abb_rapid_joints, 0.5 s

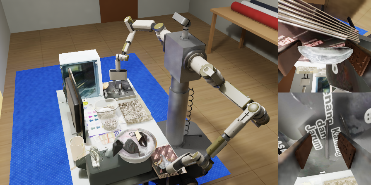R joints -27 27 -115 -113 -74 -16, 380 -409 44, 1 -1 -100, -95 31 -1, 46. L joints 43 -2 -88 38 -48 108, 344 559 44, 21 -53 -82, 93 36 0, 75. Camera 866 1474 1308, -28 -78 -56, -94 34 0
T_ROB_R: MoveAbsJ [-27.1,27.3,-114.9,-112.6,-73.8,-16.2], vmax, fine, tool0;
T_ROB_R: g_MoveTo 45.6;
T_ROB_L: MoveAbsJ [43.2,-2.1,-88.1,38.0,-47.6,108.4], vmax, fine, tool0;
T_ROB_L: g_MoveTo 75.1;

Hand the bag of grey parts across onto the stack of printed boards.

T_ROB_R: MoveAbsJ [-27.6,27.3,-114.7,-112.7,-73.7,-16.7], vmax, fine, tool0;
T_ROB_R: g_MoveTo 18.4;
T_ROB_L: MoveAbsJ [43.3,-1.7,-87.3,37.8,-47.7,108.6], vmax, fine, tool0;
T_ROB_L: g_MoveTo 84.0;
